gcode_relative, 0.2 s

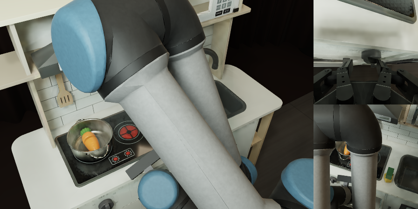R 291 117 -63, 46 -35 -82, 0 -92 39, 46. Camera -111 376 671, 64 -37 -68, -50 -86 0

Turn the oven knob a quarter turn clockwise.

G91 G1 X0.0 Y-0.1 Z-0.5 A0.3 B-0.1 C0.0 S46.1
